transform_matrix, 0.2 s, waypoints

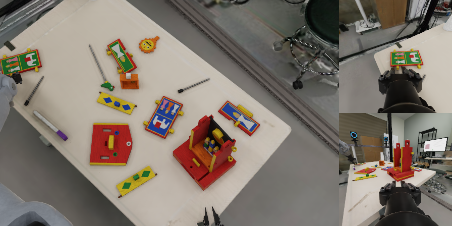R 378 114 43, 55 81 -21, 83 -56 -1, 20. L 193 934 13, 25 59 -77, 92 -39 0, 27. Camera 106 -6 1335, 28 31 -91, 74 -67 0
right matrix: 0.121 0.828 0.547 0.378 0.168 -0.561 0.811 0.114 0.978 -0.007 -0.207 0.043; gripper: 0.020
left matrix: 0.298 0.921 0.252 0.193 0.710 -0.390 0.587 0.934 0.638 0.004 -0.770 0.013; gripper: 0.027

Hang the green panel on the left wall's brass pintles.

right matrix: 0.121 0.828 0.548 0.378 0.169 -0.561 0.811 0.114 0.978 -0.005 -0.208 0.043; gripper: 0.019
left matrix: 0.297 0.922 0.250 0.193 0.711 -0.388 0.586 0.933 0.637 0.004 -0.771 0.012; gripper: 0.000
